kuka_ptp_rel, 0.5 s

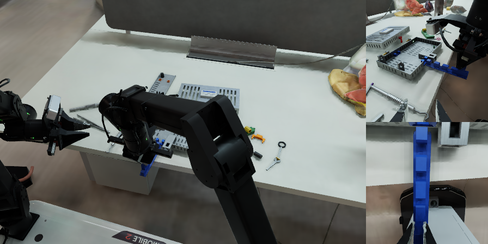R joints 60 124 102 -63 11 63, 238 68 45, 18 -1 -98, -4 -100 1, 10. L joints 26 89 37 -48 80 102, 253 245 98, 43 -89 -16, -90 -44 0, 28. Camera -213 -181 690, 68 21 -70, 30 -95 0

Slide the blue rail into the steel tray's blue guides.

R: PTP_REL {A1 -1.30, A2 1.01, A3 1.84, A4 -0.57, A5 -0.14, A6 -1.34}
R: GRIP(0.0)
L: GRIP(28.3)
